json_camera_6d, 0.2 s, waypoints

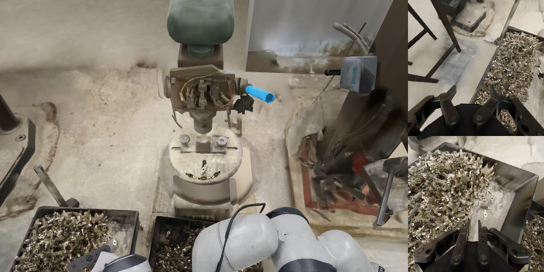R -326 443 971, -25 23 94, 87 -38 32, 22. L -628 511 729, -17 26 95, 91 -34 26, 88. Camera 1259, 0 -65 -76
{"right": {"position": [-0.326, 0.443, 0.971], "rotation": [-0.432, -0.896, 0.108, 0.867, -0.379, 0.324], "gripper": 0.022}, "left": {"position": [-0.628, 0.511, 0.729], "rotation": [-0.386, -0.905, 0.180, 0.906, -0.335, 0.258], "gripper": 0.088}}

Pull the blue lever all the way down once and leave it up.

{"right": {"position": [-0.326, 0.441, 0.970], "rotation": [-0.430, -0.896, 0.111, 0.868, -0.376, 0.325], "gripper": 0.022}, "left": {"position": [-0.628, 0.511, 0.729], "rotation": [-0.386, -0.905, 0.180, 0.906, -0.335, 0.258], "gripper": 0.088}}
